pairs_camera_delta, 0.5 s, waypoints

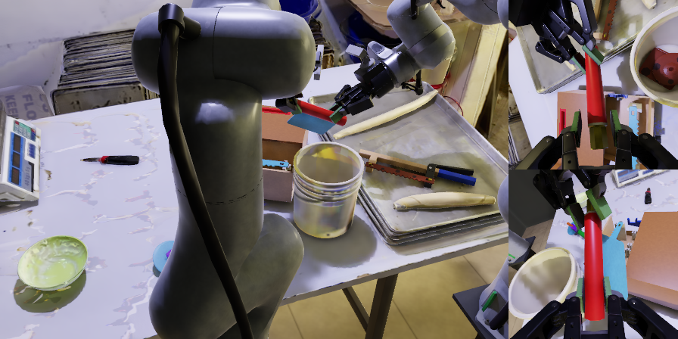R 197 -138 1325, -81 59 2, -26 -38 89, 27. L 105 -164 1284, 43 47 77, -13 88 -46, 42. Camera 966, -1 -77 -64

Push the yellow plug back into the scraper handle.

R: position x=+3 y=+1 z=+3 rotation rx=-0.1 ry=+0.8 rz=+0.1 grip=-26 | L: position x=-14 y=-3 z=+2 rotation rx=+0.5 ry=-1.4 rz=+0.1 grip=-1
